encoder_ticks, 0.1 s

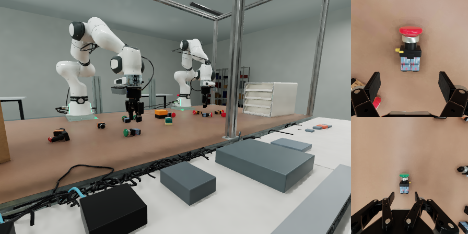R joints 11 37 2 -97 -1 134 97, 657 -375 76, -1 0 -100, -99 -10 1, 67. L joints -22 16 1 -134 -1 152 -56, 489 330 79, 1 -1 -100, 57 -82 1, 83. Camera 1474 -734 245, -78 60 -17, 61 80 1
2172,2464,2072,943,2038,3574,3150,67,1799,2232,2055,525,2035,3783,1409,83

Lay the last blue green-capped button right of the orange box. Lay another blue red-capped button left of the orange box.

2173,2505,2070,962,2037,3598,3151,66,1799,2284,2054,540,2034,3816,1409,84
